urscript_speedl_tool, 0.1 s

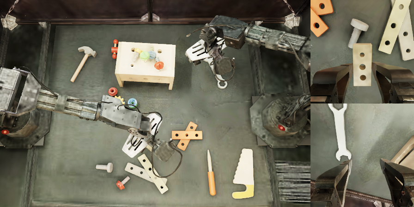R 172 844 433, -1 100 0, -89 -1 -45, 54. L -32 871 139, 12 99 -9, -62 0 -78, 30. Camera 932, 0 95 30, 100 0 0

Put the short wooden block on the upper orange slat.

speedl(in_tool([0.000, 0.000, 0.000, 0.00, 0.00, 0.00]), a=5) # right
rq_move(0) # right
speedl(in_tool([0.099, -0.109, 0.016, 0.03, 0.00, -0.09]), a=5) # left
rq_move(255) # left
